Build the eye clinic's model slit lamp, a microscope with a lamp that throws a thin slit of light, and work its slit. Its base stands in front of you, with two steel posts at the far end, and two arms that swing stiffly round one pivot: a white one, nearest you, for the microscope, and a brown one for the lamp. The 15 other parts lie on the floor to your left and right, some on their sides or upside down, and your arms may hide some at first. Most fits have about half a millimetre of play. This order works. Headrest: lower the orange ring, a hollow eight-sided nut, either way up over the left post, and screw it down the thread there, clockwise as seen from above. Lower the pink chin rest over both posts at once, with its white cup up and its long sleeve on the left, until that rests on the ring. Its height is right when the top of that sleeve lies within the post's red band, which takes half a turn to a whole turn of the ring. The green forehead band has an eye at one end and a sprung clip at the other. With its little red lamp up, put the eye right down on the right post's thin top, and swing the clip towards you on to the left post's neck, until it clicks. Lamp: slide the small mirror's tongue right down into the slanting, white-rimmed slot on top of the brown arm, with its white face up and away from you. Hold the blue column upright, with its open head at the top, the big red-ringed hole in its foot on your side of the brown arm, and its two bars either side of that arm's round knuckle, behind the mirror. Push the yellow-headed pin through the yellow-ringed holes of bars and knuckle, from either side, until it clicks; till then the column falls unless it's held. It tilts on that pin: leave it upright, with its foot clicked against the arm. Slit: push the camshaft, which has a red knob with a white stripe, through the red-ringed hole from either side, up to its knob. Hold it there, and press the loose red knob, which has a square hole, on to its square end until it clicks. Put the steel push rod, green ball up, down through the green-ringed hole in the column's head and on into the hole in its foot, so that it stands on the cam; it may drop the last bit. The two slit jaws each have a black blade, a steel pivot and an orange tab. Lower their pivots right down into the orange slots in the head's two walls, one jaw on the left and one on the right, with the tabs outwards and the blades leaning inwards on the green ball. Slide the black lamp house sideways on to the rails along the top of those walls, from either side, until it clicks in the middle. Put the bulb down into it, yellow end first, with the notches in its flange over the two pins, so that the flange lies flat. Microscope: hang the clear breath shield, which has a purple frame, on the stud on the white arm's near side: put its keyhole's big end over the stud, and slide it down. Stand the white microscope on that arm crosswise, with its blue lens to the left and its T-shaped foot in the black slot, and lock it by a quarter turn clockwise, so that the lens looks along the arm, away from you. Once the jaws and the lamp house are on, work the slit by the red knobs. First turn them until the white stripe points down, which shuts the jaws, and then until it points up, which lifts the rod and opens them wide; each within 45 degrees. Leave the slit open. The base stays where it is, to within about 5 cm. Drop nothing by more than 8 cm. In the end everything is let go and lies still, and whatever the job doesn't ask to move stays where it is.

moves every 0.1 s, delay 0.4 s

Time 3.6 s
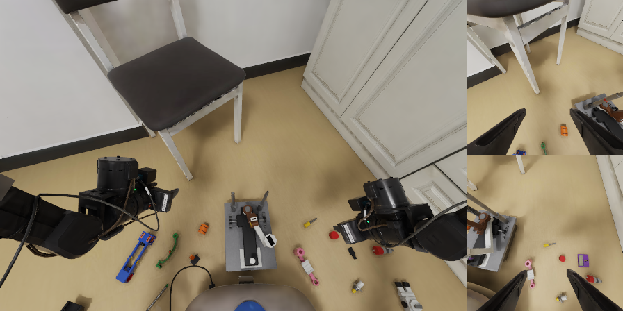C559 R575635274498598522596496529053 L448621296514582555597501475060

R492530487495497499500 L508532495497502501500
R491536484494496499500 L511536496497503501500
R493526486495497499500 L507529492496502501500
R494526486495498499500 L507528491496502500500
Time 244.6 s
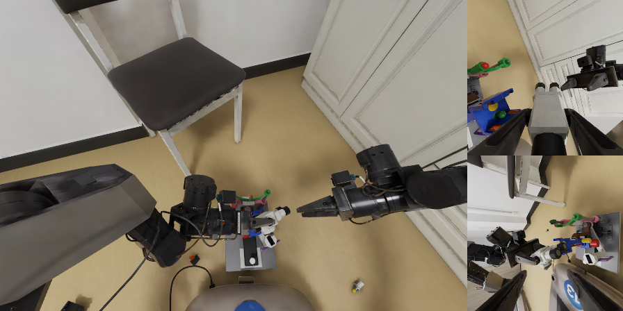C559 R534604275413549490549587505055 L518614271594534506534409477050

R497505501508485498500 L511505489514510501490
R498506501507484498500 L512505489515510501490
R498506500507484498500 L512504489515510501490
R499507500507484499500 L512504488515510500490
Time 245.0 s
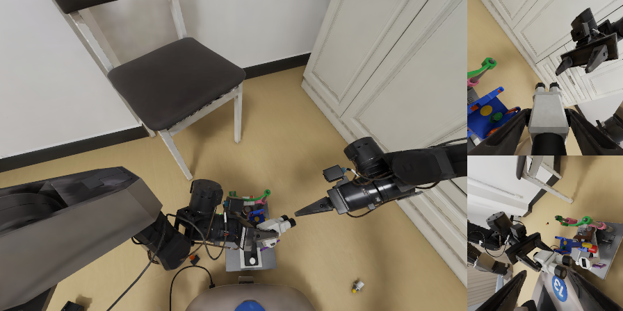C559 R533605275418553479547584529055 L520616266593536500532418453050

R499507500507484499500 L511503489515510500490
R500507500506484499500 L506502493508506500490
R500506498506483499500 L503501497
R502506497505483499500
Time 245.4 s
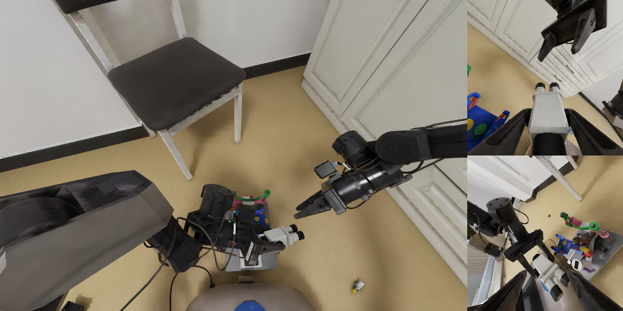C559 R533606275425558468539577550055 L525619262592538494524431432050

R502506496505483500500
R502505495504483501504
R503504494504483501500
R503504493503483502500
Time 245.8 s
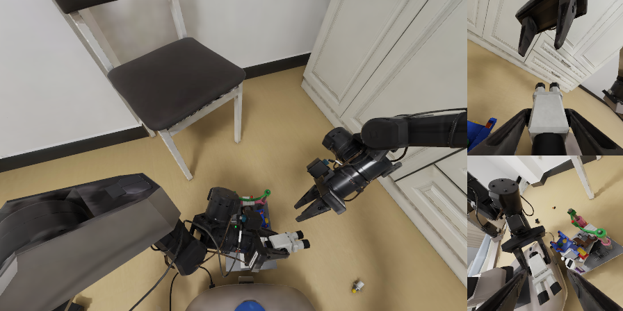C559 R533607275434563459526570566055 L527619259592539491519438424050

R503504492503482502500
R504504490503482502500
R503504489502483503500
R502502493500490501500
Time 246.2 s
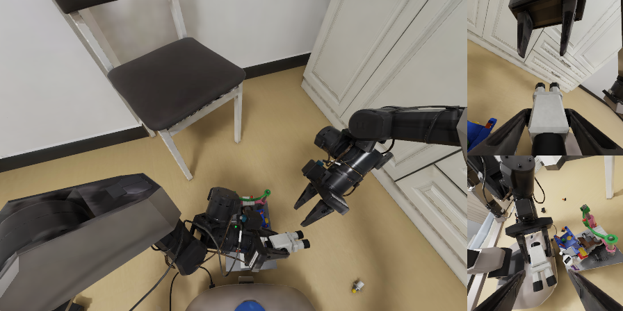C559 R535608274445566449506564576058 L527620259592539491519438424050

R499504494499496500500
R498506494
R498506493500498500500
R498505493501497500500
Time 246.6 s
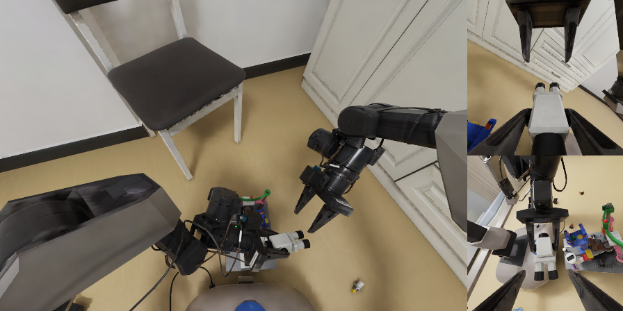C559 R536608271455567441486560579059 L527619259592539491519438424050

R498504492
R499501495
R500499497
hold
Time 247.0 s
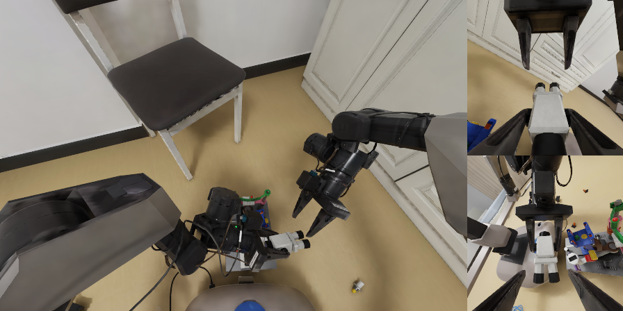C559 R535610269457566439483560578059 L527619259592539491519438424050

hold
hold
hold
R497505495
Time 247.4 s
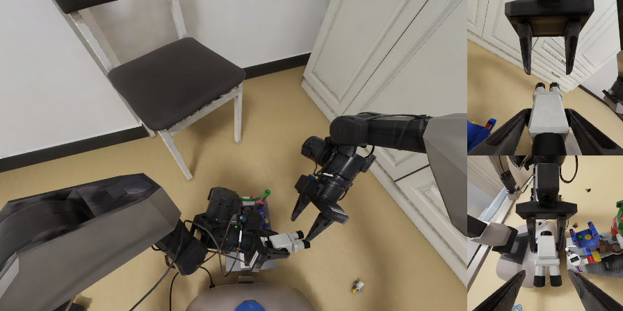C559 R535611267457566439481560578059 L527619259592539491519438424050

R494510490499499501500
R492514486
R492516485497500500500
R492515484497500500500
R492515485
R495511489
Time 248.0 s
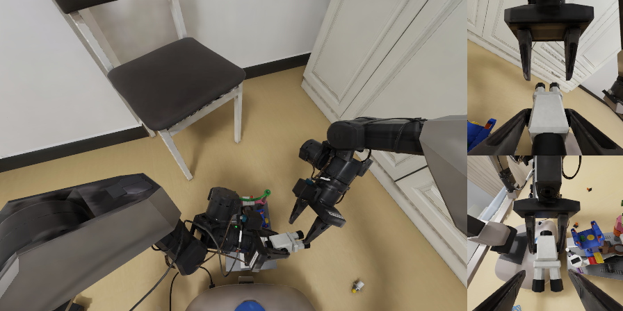C559 R533614265457567439481559578059 L527619259592539491519438424050

R498506494
R499502498
hold
R500501499499500499470
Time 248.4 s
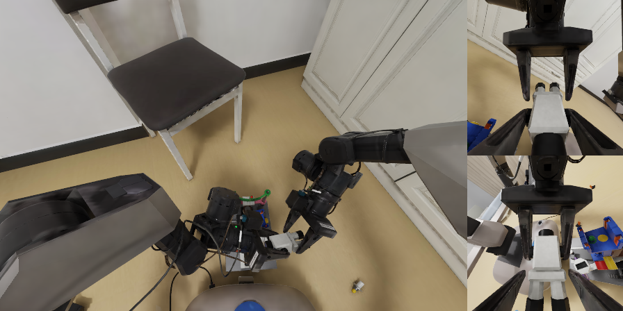C559 R531619261457566438480560577059 L527619259592539491519438424050

R500501499500500499470
R500501499500500500482
R500500499500499500484
R500500499500499500484
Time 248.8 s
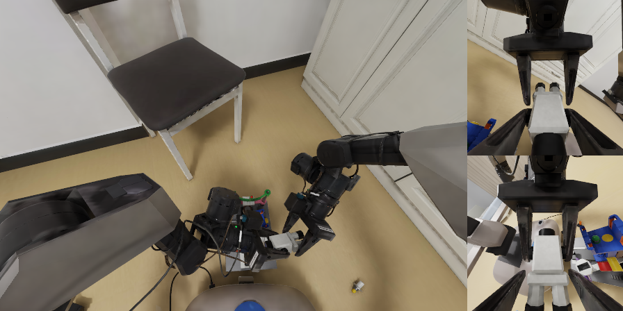C559 R530620260457565438480561577053 L527619259592539491519438424050

R499501500500500500484
L500500501500500500514
L500499501500500500511
L500500501500500501507
hold
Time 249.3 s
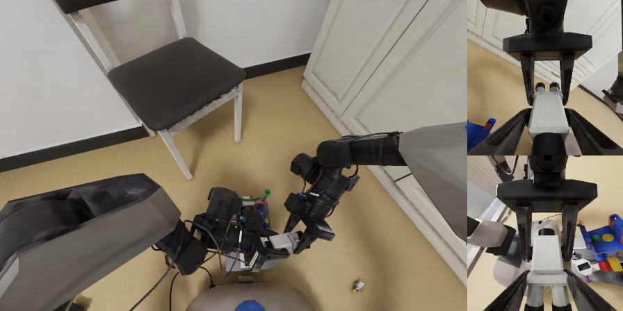C559 R530620260457565438480561577046 L527619259592539491519438424050

R500498501
R500498501 L499502499
R500498501 L488495502500500500500
L478488506
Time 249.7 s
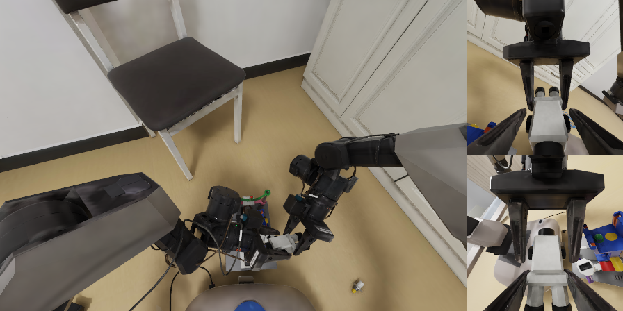C559 R530621259458565437480561576046 L527619260592538491518439423060

R504499507504499501490 L471485508
R509499513507498502490 L470486509
R506503512510497503490 L469501502502497501500
R501508508512496503490 L469515498504496502500
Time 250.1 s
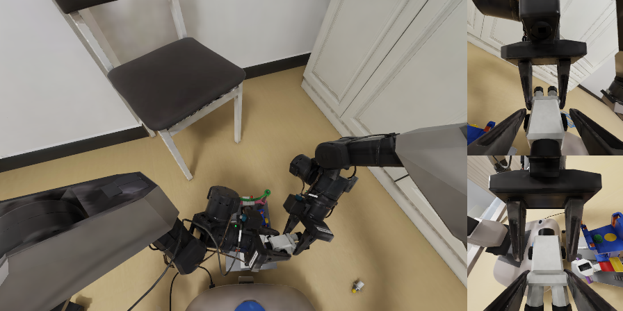C559 R530620259458565437480561577046 L525618259592538490517439423060

R499509502510496503490 L473520495503497503500
R500508500509496503490 L479529492502496504500
R501509501510496503490 L484534491504496504500
R501508501510496502490 L485540488503496505500
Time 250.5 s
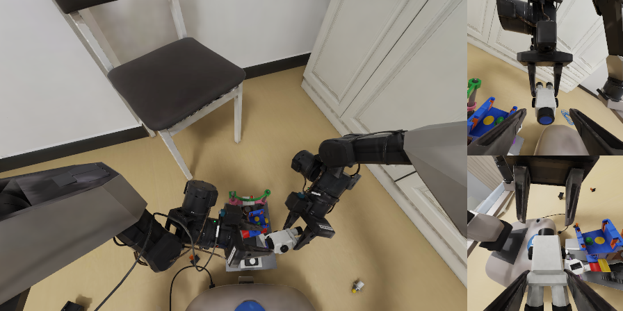C559 R531621263458570443475552582046 L514614262592538494519441421060

R500507500510495502490 L487543489499498503500
R500507500511495503490 L489544491497500501500
R500507500510496503490 L490542493497501501500
R501506500510496502490 L492541497494502500500
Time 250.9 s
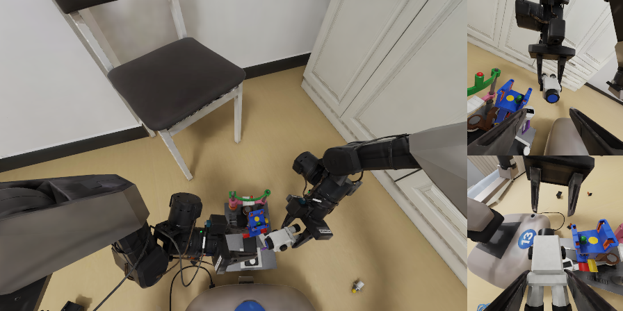C559 R531625264457576451468539587046 L507623260591541502525449418060

R500506500511496502490 L493542499491503498500
R500506500510496502490 L492543501490503498500
R500507500511495502490 L490543501489503497500
R500508501511495502490 L490539502490502496500
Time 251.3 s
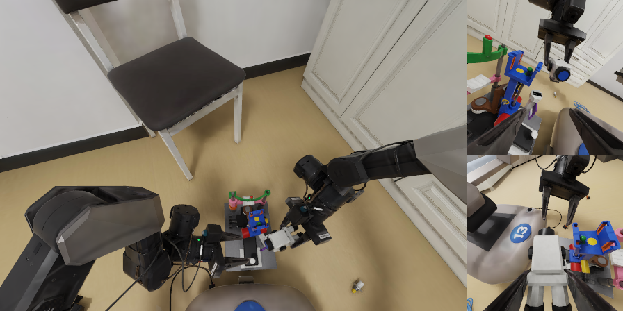C559 R531629265457581460462524589046 L504637258591542501525447419060

R500507500509496502490 L490535503491501496500
R501504500505498501490 L492523500494501498500
R501508502 L495513498497500500500
R500512504502500500490 L498505497
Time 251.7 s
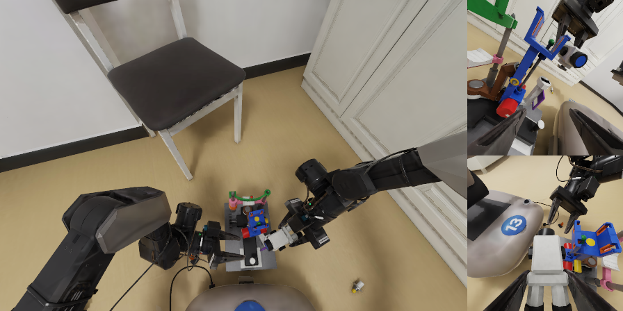C559 R531632266457585470456509589046 L502651259593536492518437424060

R501515504 L499502498
R502514502501500499490 L499501499
R502512502
R501511503
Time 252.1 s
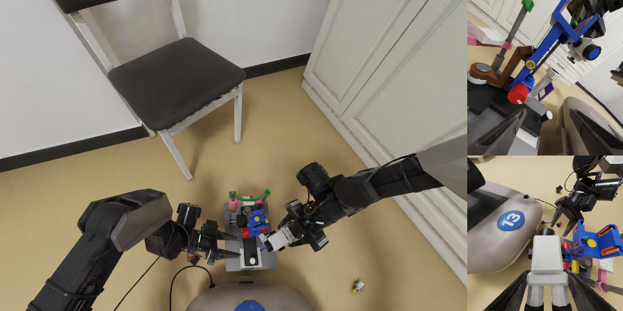C559 R531634266456586475453502588046 L500658260594533488515432428060

R502509503
R501509502
R500509501501499500490
R500509501
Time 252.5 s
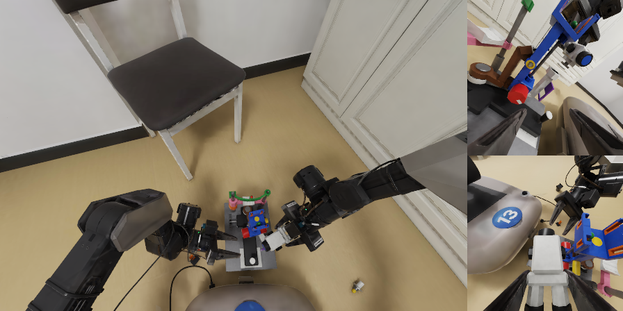C559 R530638266456586475452501588046 L500658260594533488515432428060

R501506500
R501504500
R501502501
R501502501
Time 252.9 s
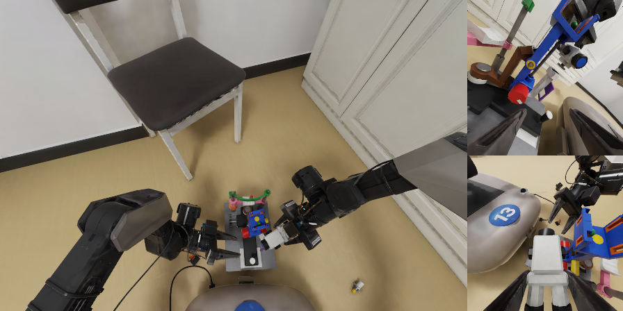C559 R529640267456586476452500588046 L500658260594533488515432428060

R501502501
R501502501
R501501501
R501501501
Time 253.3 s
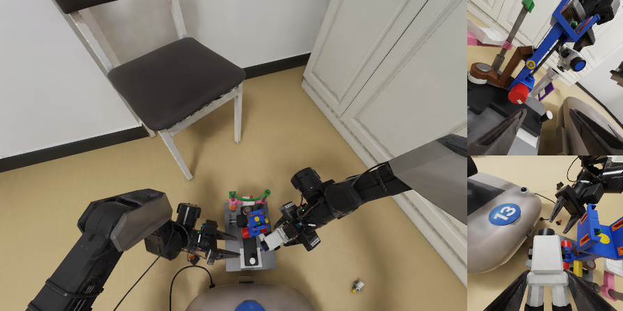C559 R529641267456586476452500588046 L500658260594533488515432428060

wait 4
R503503500500501498490
R505505499500501497490
R504504499
R501503499
R500504500
R499504499
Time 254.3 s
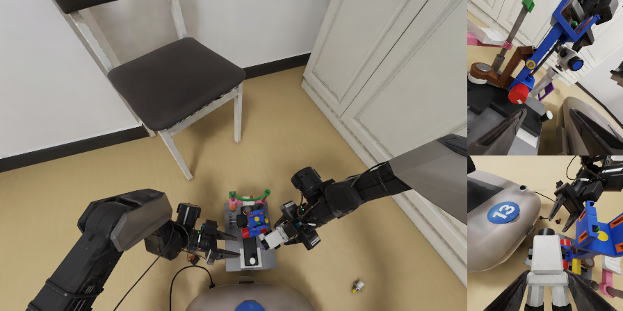C559 R530642268457587477452500588046 L500658260594533488515432428060

R499505499
R499505499
R499505500
R500503500
